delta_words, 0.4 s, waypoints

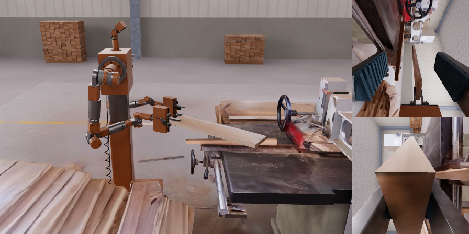R 13 681 1774, 89 0 -45, 0 100 0, 21. L 46 718 2074, 75 0 -66, 0 -100 0, 57. Base. Camera 841, 0 34 94, 100 0 0

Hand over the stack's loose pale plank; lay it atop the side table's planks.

R right 59 down 22 away 124 ccw 17 close 21 L right 0 tipaway 0 close 1 B500500500
